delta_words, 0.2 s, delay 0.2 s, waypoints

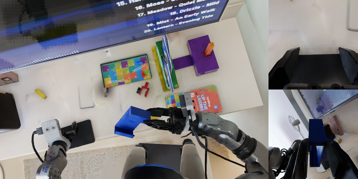R -38 624 44, -95 -28 9, -7 51 86, 25. L -341 827 31, -16 75 64, 97 -2 26, 66. Camera 850, -11 98 18, 99 12 0

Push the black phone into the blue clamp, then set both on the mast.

R right 0 tipaway 0 close 25 L left 4 down 2 near 7 tipnear 1 ccw 1 close 1
